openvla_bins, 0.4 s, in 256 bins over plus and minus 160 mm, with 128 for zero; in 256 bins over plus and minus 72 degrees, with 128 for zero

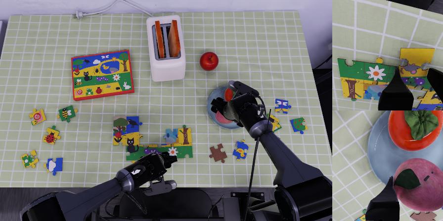R 227 11 807, 9 12 99, 86 49 -13, 75. L -36 187 794, 0 16 99, -98 19 -4, 49. Camera 848, 0 -25 -97

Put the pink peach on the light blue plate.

128 128 128 128 128 128 164 130 132 137 128 128 132 110
